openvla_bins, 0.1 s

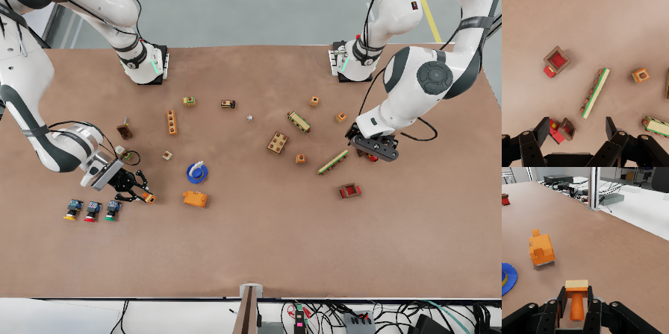R -404 116 881, 71 62 33, -56 79 -26, 31. L 380 -65 783, 2 33 94, -88 -44 18, 78. Camera 928, -2 -33 -94

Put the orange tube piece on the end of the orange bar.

128 128 128 128 128 128 0 128 128 128 128 128 128 221
